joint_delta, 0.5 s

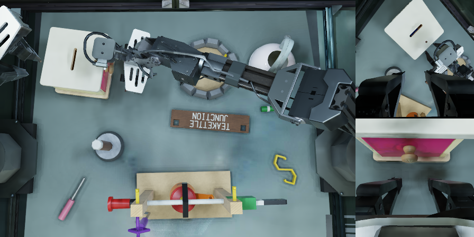R joints -24 45 -28 10 44 -21, 234 131 42, 8 49 -87, 99 -13 2, 40. L joints 39 -24 10 1 90 -91, 166 262 314, 16 -19 -97, 62 -75 25, 28. Camera 2 -8 858, 12 0 -99, -1 -100 0

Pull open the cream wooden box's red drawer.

R494382579514520495495 L500500500500500500511
